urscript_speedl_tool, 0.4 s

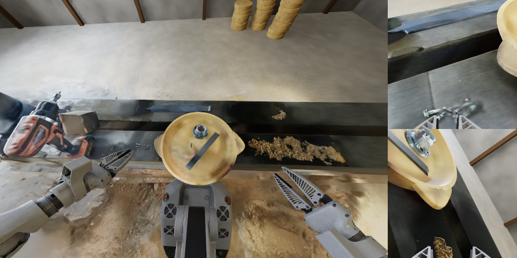R 307 454 48, -36 35 87, 42 -77 48, 32. L -302 512 145, 38 58 72, 88 0 -47, 16. Base. Camera 563, -2 89 46, 100 2 0

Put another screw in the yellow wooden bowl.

speedl(in_tool([0.000, 0.000, 0.000, 0.00, 0.00, 0.00]), a=5) # right
rq_move(184) # right
speedl(in_tool([-0.029, -0.020, -0.001, -0.01, -0.01, -0.01]), a=5) # left
rq_move(223) # left
set_base([0.000, 0.000, 0.000])
